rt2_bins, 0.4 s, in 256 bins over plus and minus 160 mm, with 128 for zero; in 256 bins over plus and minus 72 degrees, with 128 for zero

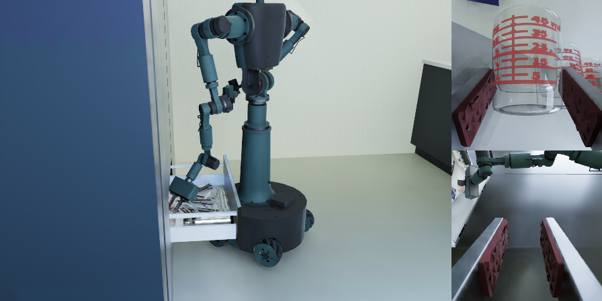R 320 -55 417, -28 96 -1, -1 0 100, 21. L 178 548 46, 12 69 -71, -99 15 -2, 41. Base. Camera -985 1768 943, 54 -77 -34, -82 -57 0

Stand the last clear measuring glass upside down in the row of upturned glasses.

0 128 128 128 128 128 128 195 127 126 128 128 129 129 88 128 128 128
